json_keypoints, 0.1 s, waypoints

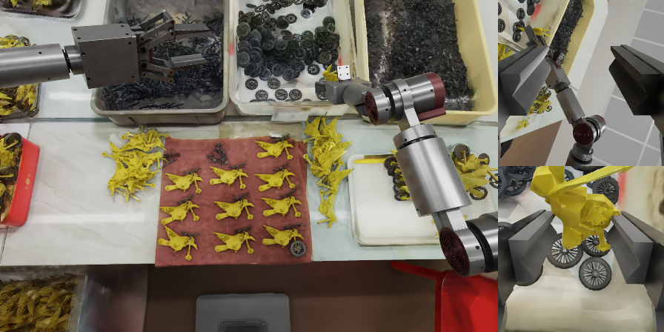R 758 -270 79, 64 -4 -77, 5 -99 10, 39. L 664 52 354, 40 -84 -36, 36 -21 91, 46. Camera 282 -30 820, 31 -1 -95, -2 -100 0
{"right": {"points": [681.6, -264.6, 171.9, 756.5, -240.2, 76.6, 759.5, -299.3, 82.4]}, "left": {"points": [615.3, 152.8, 397.5, 675.8, 44.7, 384.7, 652.0, 59.0, 324.3]}}

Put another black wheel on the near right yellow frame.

{"right": {"points": [681.4, -265.1, 169.7, 756.4, -246.1, 74.7, 758.8, -294.5, 79.4]}, "left": {"points": [632.6, 187.7, 421.1, 700.1, 83.2, 417.1, 672.8, 88.7, 357.3]}}
